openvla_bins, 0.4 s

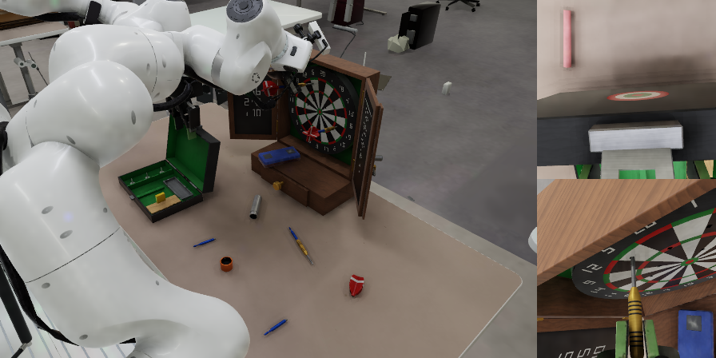R 62 -238 1080, 31 21 93, 42 84 -33, 10. L -224 -127 1146, 0 82 58, 61 45 -65, 67. Camera 720, 0 -82 -58

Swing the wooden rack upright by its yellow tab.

128 128 128 128 128 128 0 111 134 116 127 143 140 207
